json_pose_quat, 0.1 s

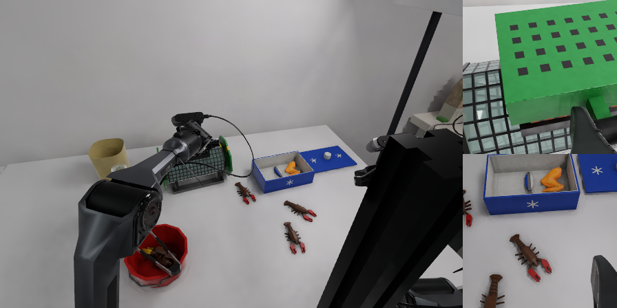R 237 -293 242, 79 2 -61, 2 -100 0, 17. L 524 83 178, 75 -4 -66, -6 -100 -1, 26. Camera -143 116 650, 78 -18 -60, -22 -98 0
{"right": {"position": [0.237, -0.293, 0.242], "rotation": [0.006, -0.898, -0.007, -0.440], "gripper": 0.017}, "left": {"position": [0.524, 0.083, 0.178], "rotation": [0.008, 0.912, -0.027, 0.410], "gripper": 0.026}}

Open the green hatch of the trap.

{"right": {"rotation": [0.006, -0.898, -0.007, -0.441]}, "left": {"position": [0.546, 0.086, 0.223], "rotation": [0.011, 0.881, -0.025, 0.472], "gripper": 0.020}}
